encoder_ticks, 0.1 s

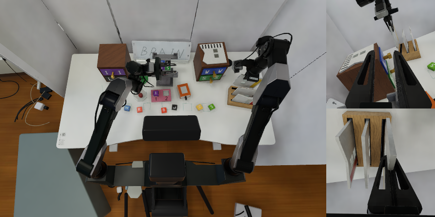R joints -13 134 -136 83 5 -92, 413 -412 181, 5 5 -100, 98 -19 4, 5. L joints -25 152 -96 -87 -67 4, 436 -47 242, -8 -97 21, -90 -2 -43, 28. Camera -10 8 983, 32 0 -95, -2 -100 0
1898,3572,504,2995,2109,999,5,1760,3777,956,1060,1285,2091,28

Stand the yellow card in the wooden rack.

1892,3593,502,2998,2093,1003,0,1760,3777,956,1060,1285,2091,28
